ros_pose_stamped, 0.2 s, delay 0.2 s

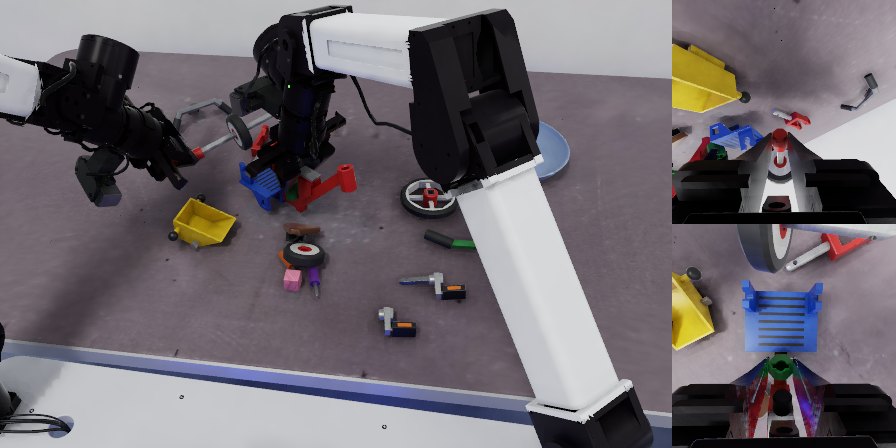R 380 53 54, 14 22 -97, 83 -56 0, 24. L 375 198 91, 63 -30 -71, 66 69 30, 16. Camera -250 -122 550, 74 13 -66, 17 -99 -1
right_pose: {position: {x: 0.3803, y: 0.0526, z: 0.0543}, orientation: {x: -0.876, y: -0.464, z: -0.116, w: 0.063}}
right_gripper: {position: 0.0238}
left_pose: {position: {x: 0.3751, y: 0.1977, z: 0.0907}, orientation: {x: 0.393, y: 0.837, z: -0.002, w: 0.380}}
left_gripper: {position: 0.0157}

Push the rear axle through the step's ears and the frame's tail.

right_pose: {position: {x: 0.3635, y: 0.0260, z: 0.0680}, orientation: {x: -0.881, y: -0.404, z: -0.227, w: 0.094}}
right_gripper: {position: 0.0103}
left_pose: {position: {x: 0.3754, y: 0.1975, z: 0.0910}, orientation: {x: 0.393, y: 0.837, z: -0.001, w: 0.381}}
left_gripper: {position: 0.0000}
